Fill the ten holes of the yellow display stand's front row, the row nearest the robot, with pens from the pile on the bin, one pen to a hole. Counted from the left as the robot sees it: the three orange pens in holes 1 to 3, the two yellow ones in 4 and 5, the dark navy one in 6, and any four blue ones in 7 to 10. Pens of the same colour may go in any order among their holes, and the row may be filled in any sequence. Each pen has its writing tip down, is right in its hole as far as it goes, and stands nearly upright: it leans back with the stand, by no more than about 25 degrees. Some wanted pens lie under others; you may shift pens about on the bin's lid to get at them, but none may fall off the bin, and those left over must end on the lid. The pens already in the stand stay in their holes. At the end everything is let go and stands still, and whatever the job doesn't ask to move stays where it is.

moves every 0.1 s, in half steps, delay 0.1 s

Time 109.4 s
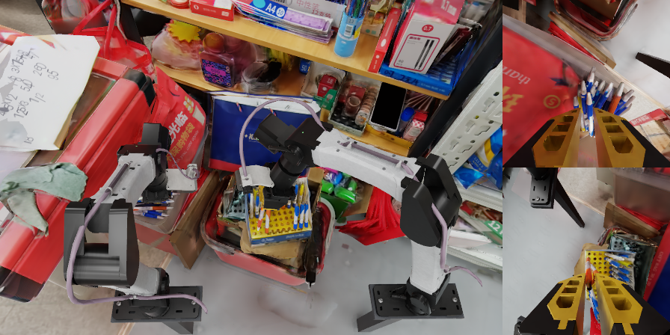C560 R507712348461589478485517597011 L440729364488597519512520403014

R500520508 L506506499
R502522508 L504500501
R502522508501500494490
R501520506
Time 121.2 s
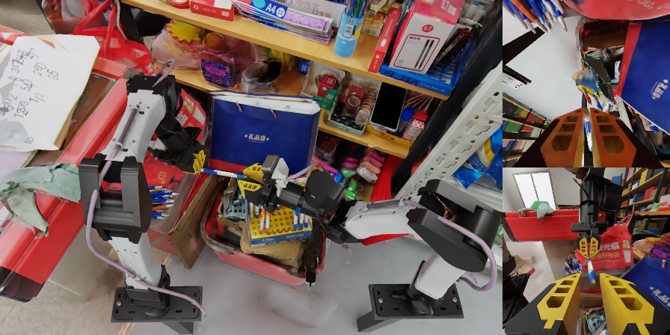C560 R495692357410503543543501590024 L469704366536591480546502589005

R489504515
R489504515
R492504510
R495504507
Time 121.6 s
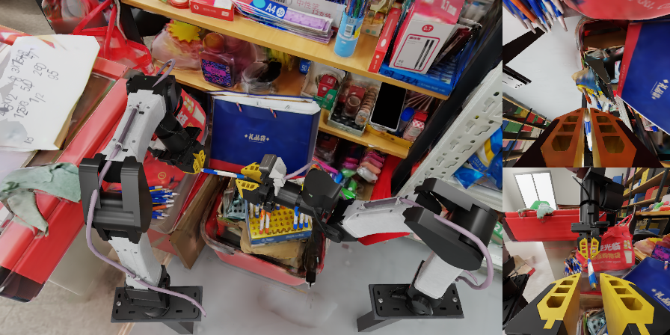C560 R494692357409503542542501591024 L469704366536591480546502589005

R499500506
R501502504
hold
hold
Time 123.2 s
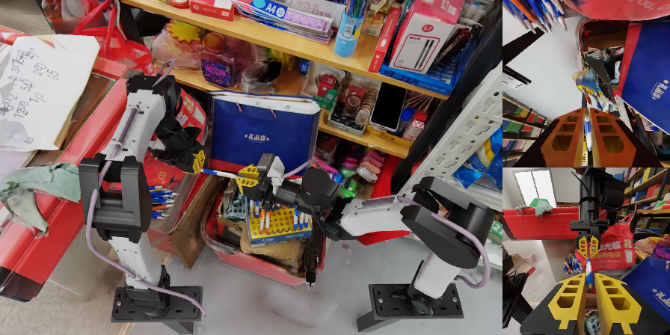C560 R493693358409505541542501591010 L469704366536591480546502589008

R502496500 L502500500500500500510
R502496500
R502496498
R502496498
R502496498
R502496498
R502496498 L498494500
R502496498 L494488501
R516492488498498490491 L488488503509514502500
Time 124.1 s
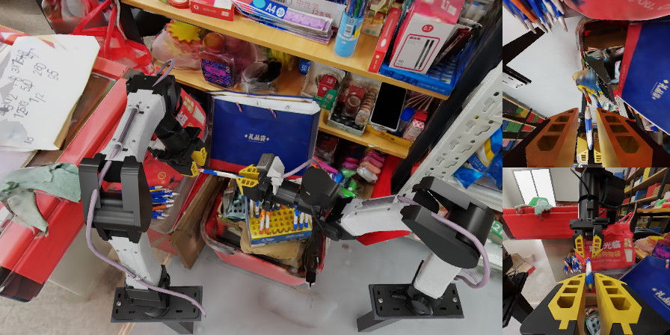C560 R494693358409505542542501591010 L469704366536591479546502589021

R528488479496496480491 L482492504517526502500
R553478463494490462491 L471506498534558505500
R569472452492482448491 L460518495551584507500
R573464449491472443491 L450528487561614515500
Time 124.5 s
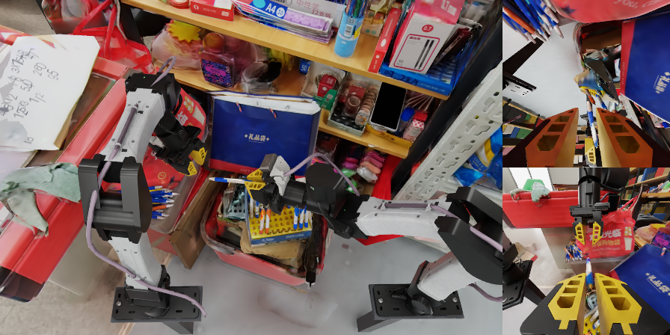C560 R501695354412527539541501591010 L467704367533593482559494581021

R560442456496464446491 L444532478564632520500
R549442462494458448491 L440536479560646530500
R545458465492452448491 L439538477555654537500
R537480483489448451491 L439540477551658544500
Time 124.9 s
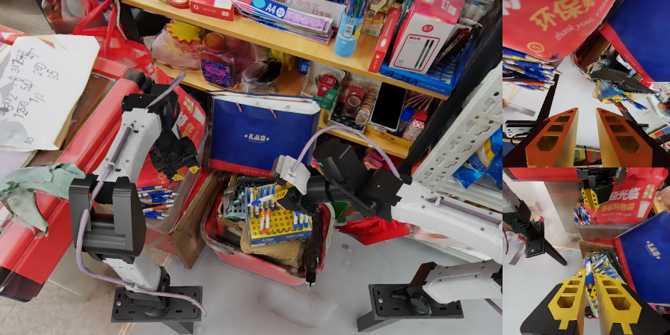C560 R516693346427566520527501596010 L461709366520598498594481528021

R529504502485444450491 L441540476544660552500
R524540515479442451491 L441538476536662560500
R524558523476440458491 L442540478531662565500
R518568525481448469491 L438540479522656569500
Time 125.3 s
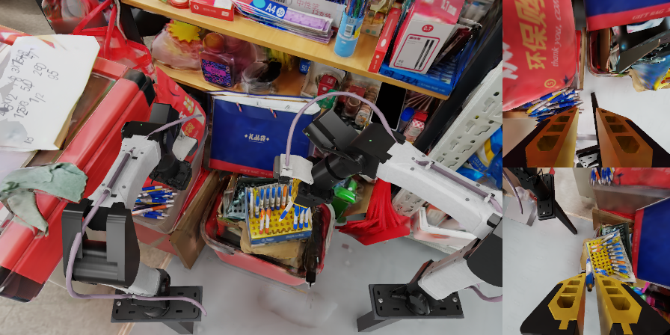C560 R525695345453588492506512599010 L454716364503599515587505451021

R514570524485454481491 L436542478515650575500
R505560515492468494491 L438540479509626568493
R503550512498478500491 L442536480503604561493
R501542504498488502491 L451528484499572543500
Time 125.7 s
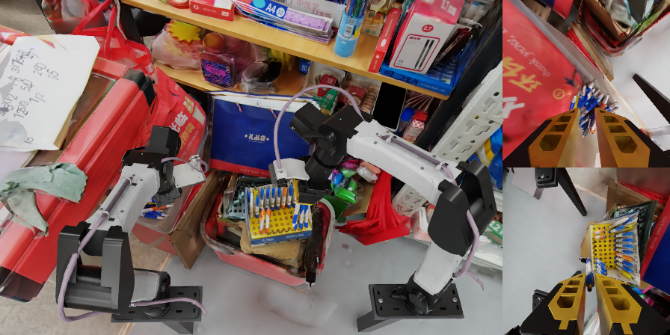C560 R527705348467592478489520597010 L446723363489595530531532410017

R502546498496492501491 L456524487496544530500
R505538493493496497491 L469514491498524519500
R503528493493498497491 L479510490498514511500
R503522493493498497491 L486506491499508506500
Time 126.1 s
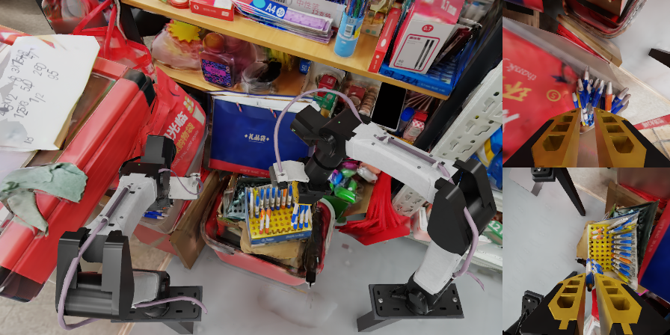C560 R527709349466591479485517597010 L441726362484593532505533406015

R503520493493498497491 L488506492501504506500
R503520493491498498491 L492504492
R503518493491498498491 L492504490
R501518494493498497491 L492504492
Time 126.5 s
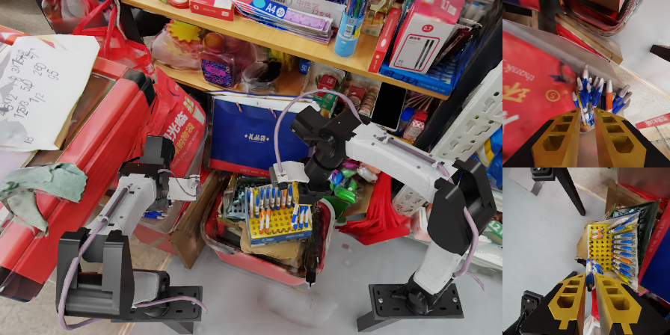C560 R528709350466591478485517597010 L440726362483593532502533406015

R500514492493500497491 L492504492
R499508494 L494504493
R497502497 L495502497
hold
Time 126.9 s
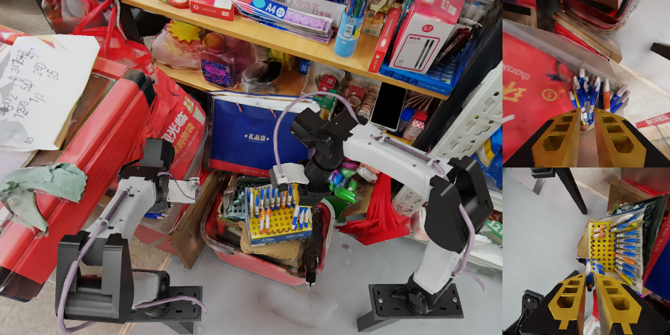C560 R528711349467591476485520597010 L440727361482593533501533406015

hold
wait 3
R498498500 L503506487496490499500
R498498498500500502491 L506512474493480497500
R494500501503502503491 L508522463491472498500
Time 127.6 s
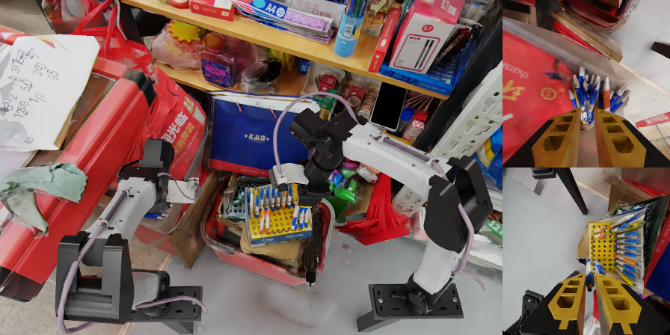C560 R528711349467591476484520597010 L439727360481593532503533406015

R494500501 L510528461491466498500
R493504506505502503491 L507526476493474497500
R492508508506502501491 L501522487496482499500
R492512512506500501491 L501518494496490499500
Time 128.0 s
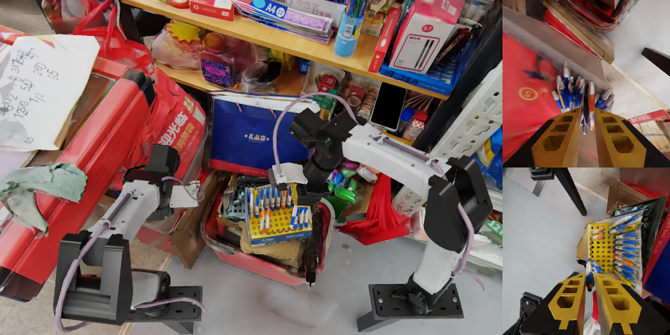C560 R527712350465591477485519597010 L440730356478594527514530406015

R494514512508500498491 L503514495496494501500
R496516511505500497491 L503510497496494501500
R500514508505500495491 L503510497
R501510506505500495491 L505510497
